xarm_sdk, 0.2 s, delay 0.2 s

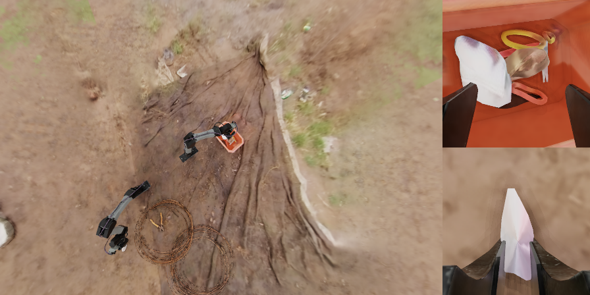R 353 -767 32, 57 -71 -41, -78 -62 -1, 19. L 118 783 251, 15 64 -75, 99 -7 13, 79. Camera 384 466 1497, -16 12 -98, 61 79 0
right.set_servo_cartesian([353.3, -766.9, 31.6, -178.7, -66.1, -52.6])
right.set_gripper_position(183)
left.set_servo_cartesian([117.6, 782.7, 250.7, 169.9, -40.3, 92.3])
left.set_gripper_position(769)

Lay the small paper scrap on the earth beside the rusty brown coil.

right.set_servo_cartesian([347.1, -776.6, 22.8, -179.7, -66.5, -53.6])
right.set_gripper_position(0)
left.set_servo_cartesian([76.3, 788.0, 223.4, 172.0, -34.0, 100.2])
left.set_gripper_position(778)
